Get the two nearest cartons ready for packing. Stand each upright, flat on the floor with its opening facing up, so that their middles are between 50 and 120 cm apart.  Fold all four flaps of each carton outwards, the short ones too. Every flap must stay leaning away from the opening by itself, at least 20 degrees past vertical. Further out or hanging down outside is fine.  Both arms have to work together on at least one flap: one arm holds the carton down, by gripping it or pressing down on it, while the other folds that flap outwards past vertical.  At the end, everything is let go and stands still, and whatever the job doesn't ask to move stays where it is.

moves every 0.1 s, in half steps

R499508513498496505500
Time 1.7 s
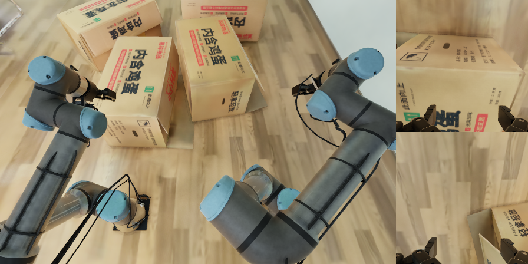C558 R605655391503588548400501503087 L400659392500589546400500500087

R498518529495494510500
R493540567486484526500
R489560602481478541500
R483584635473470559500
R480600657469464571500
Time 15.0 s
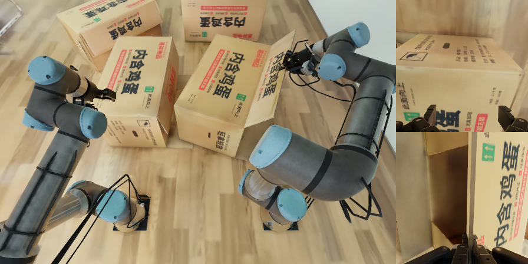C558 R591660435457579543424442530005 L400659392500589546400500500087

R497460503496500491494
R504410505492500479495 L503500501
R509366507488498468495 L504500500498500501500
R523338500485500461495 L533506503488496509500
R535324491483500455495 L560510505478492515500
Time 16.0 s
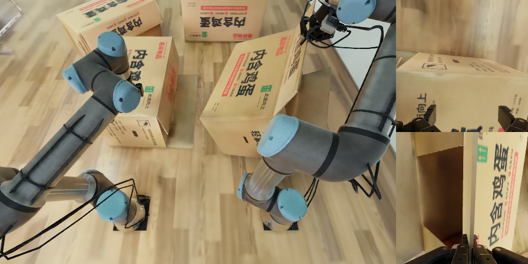C558 R602622429489595530409478537005 L423664397473595515404473493087

R592408448481500449495 L693558575442488601500
R599434463484490451495 L678568591449498609500
R605454478484480451495 L667578604455508613500
R618472500487468454495 L653592616463520617500
R627484518488458457495 L639604625468532619500
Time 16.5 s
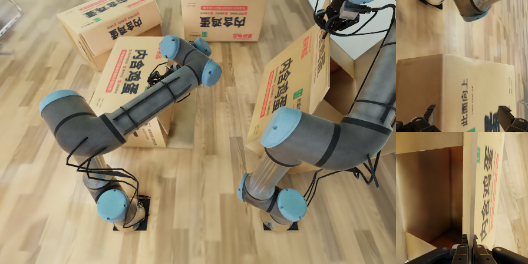C558 R617613424512597521405505531005 L449674411425566492433426506087

R633494542491458459495 L622620631474544617500
R637498557493460460495 L609632636475556616500
R630502566493466460495 L593648638477566609500
R621504572495472459495 L580662639479576604500
R597506564497480465495 L562672630478580594500
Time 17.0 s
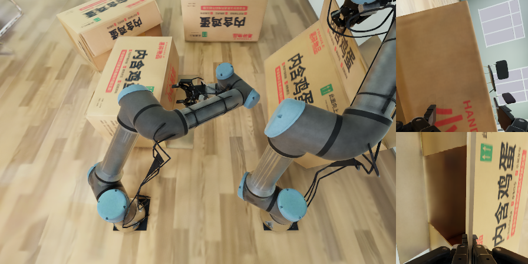C558 R636613432528594520404526511005 L464694431402513513491404528087

R576504555499486468495 L550678622478582583500
R551504539498492477495 L535660598479572568500
R531502527499496485495 L525640578481560552500
R517500517501498491495 L515598552486540535500
R511500511 L509564531491526521500
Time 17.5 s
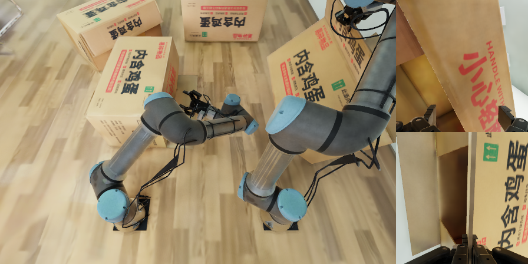C558 R643614437537591521407536506005 L469715444412484544532411532087

R505498507 L504536516493514511500
R502498506 L503518507496506506500
R501496504 L501510502
R501496502 L501504502
hold
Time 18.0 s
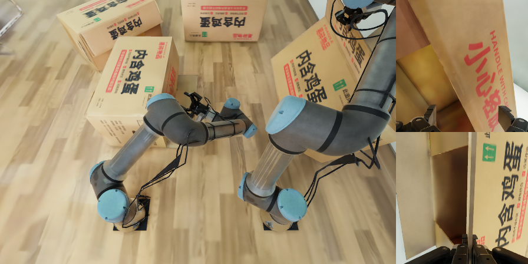C558 R644614438538590522407537506005 L470719446415481550538413533087

hold
hold
hold
hold
hold
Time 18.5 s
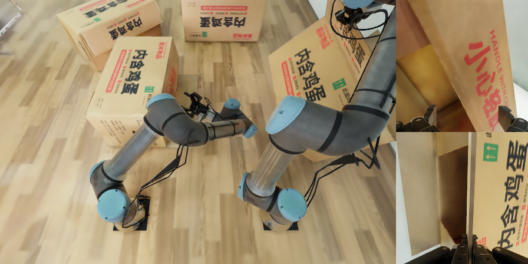C558 R644613438538590522407537506005 L470719446415481550539414533087

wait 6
L489498500
L478496500
L453490501
L435484503500502500500
L416480504
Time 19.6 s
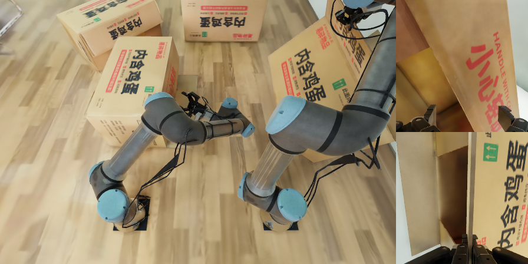C558 R644613438538590522407537506005 L465718446415481550538414533087

L405478504
L418474503
L434470501
L464464501
L492458501
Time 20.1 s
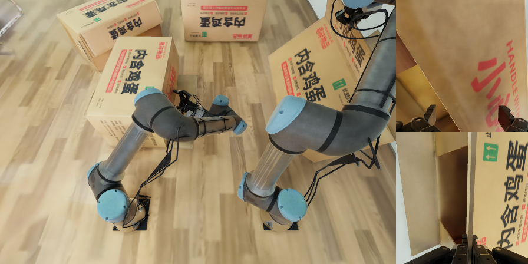C558 R644613438538590522407537506005 L454714447415481550538414532087

L521460499
L542464499
L565464497502502495500
L577464494503502490500
L597446491508500471500
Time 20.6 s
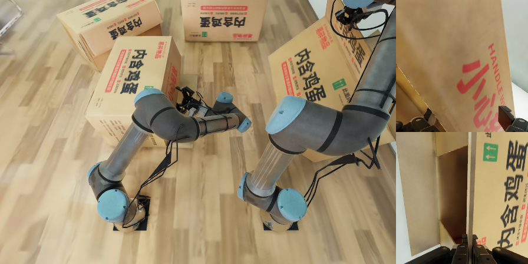C558 R644613438538590522407537506005 L461708447415482550537413532087

L612428485512498453500
L614402485518496433500
L608382487519496420500
L588364505522494411492
L569352523523494404492
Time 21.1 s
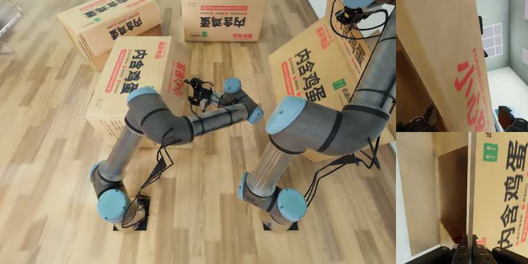C558 R644613438538590522407537506005 L475696445412503548510404525087

L542352548525494401474
L523356566526494400474
L497364582526494400462
L481372591528494400464
L466386586524494405460
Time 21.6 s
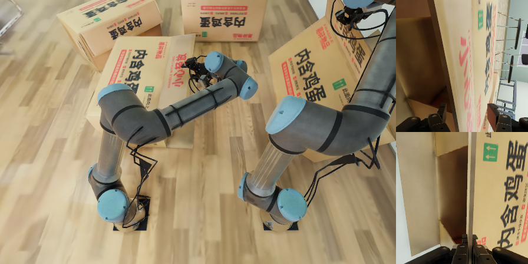C558 R644613438538590522407537506005 L479674455424545548455412510055

L457398578521496413460
L457418557514498429460
L458434537509498439460
L464450522505500451467
L468464512502500459476
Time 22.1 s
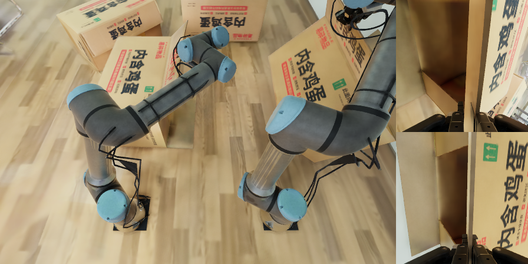C558 R644613438538590522407537506005 L473662463444566550425434504010

L477476507500500472486
L484486502499500481494
L490492502500500489494
L496496500500500494494
hold
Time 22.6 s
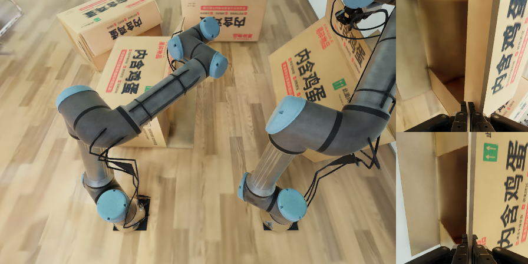C558 R644613438538590522407537506005 L470660464451571550419442504005

hold
hold
hold
L496482500500500496494
L494464500501500491494
L485420499500500478494
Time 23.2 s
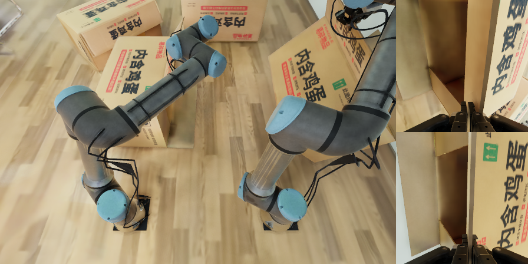C558 R644613438538590522407537506005 L470658463453573550417444504005

L478380500499500468494
L472344494498500456494
L466320489497500448494
L463318480497500441494
L460324472499500441494
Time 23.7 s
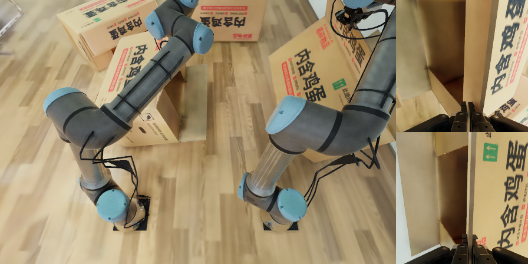C558 R644613438538590522407537506005 L467639463468581549408461504005

L457342461498500439494
L454358451499500441494
L451382439499500441494
L448402430499500441494
L449426421499500441494
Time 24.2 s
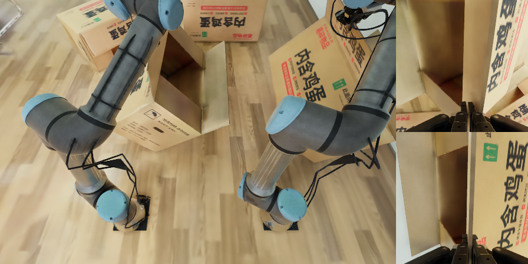C558 R644613438538590522407537506005 L459617455497588548400495504005

L450448414500500442495
L456470406498500445494
L458486400499500447495
L465496406499498451495
L468504416498498456495
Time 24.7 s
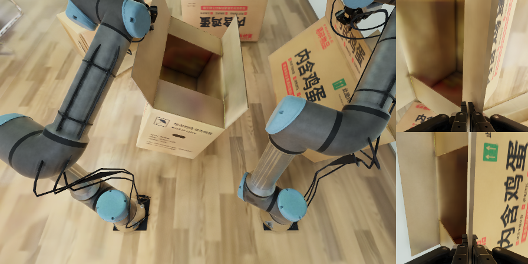C558 R644613438538590522407537506005 L452612441522585547403523504005

L475506435499498464495
L482506451499498470495
L489504470499498481495
L494502483500500487494
L497500493500500494494
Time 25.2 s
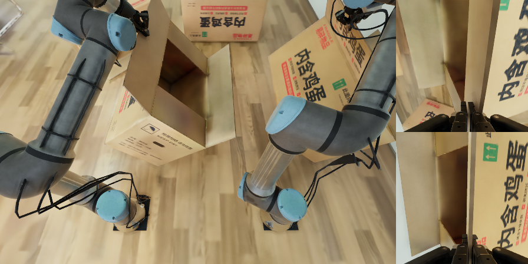C558 R644613438538590522407537506005 L449613434533582547407536503005

hold
hold
hold
hold
hold
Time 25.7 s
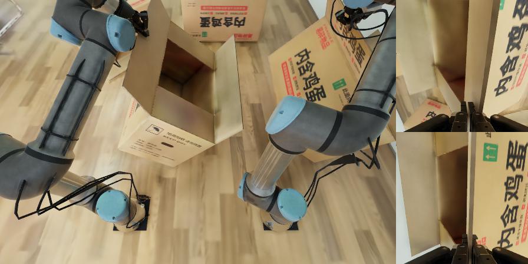C558 R644613438538590522407537506005 L449613434534581547407537503005

hold
hold
hold
hold
hold
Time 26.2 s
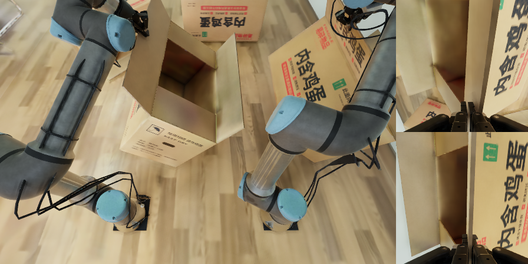C558 R644613438538590522407537506005 L449613434534581547407537503005

hold
hold
hold
hold
hold
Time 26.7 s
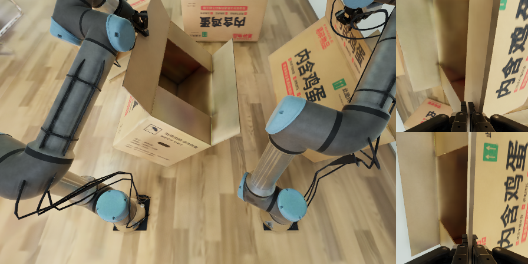C558 R644613438538590522407537506005 L449613434534581547407537503005

hold
hold
hold
hold
hold
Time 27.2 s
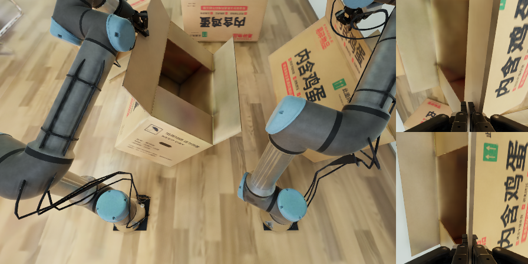C558 R644613438538590522407537506005 L449613434534581547407537503005

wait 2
R494508500499500492494 L494508500500500494494
R487514500499500485494 L487514500499500485494
R471530502498500471494 L472530500499500470494
R458542503497500458494 L460544500499500458494
R450554504497500452494 L451554499499500451494
R446562503496500450494 L446562499500500449494
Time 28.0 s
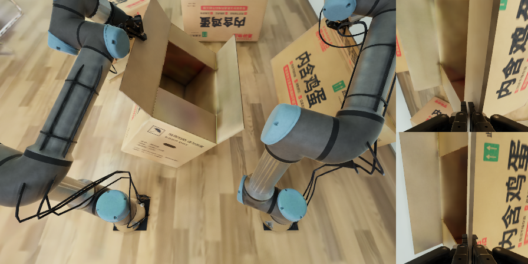C558 R641617438549585521413549506005 L446617434544577546413549502005

R430558503497500458494 L429556499501500457494
R415552502498500467494 L414550498500500466494
R378536505499500479494 L374536501500500477494
R343526508499500492494 L339528503500500487494
R309522510 L305522505499500498494
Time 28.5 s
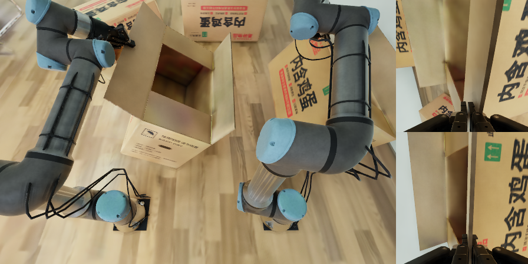C558 R625625439564575520423564505005 L430625435558567546424565502005

R287522512500500504494 L284520505501500508494
R275532515 L275526504500500513494
R268544515500500500494 L270534503501500515494
R272560513498500494495 L275552504502500510494
R278576513498500488495 L279568504
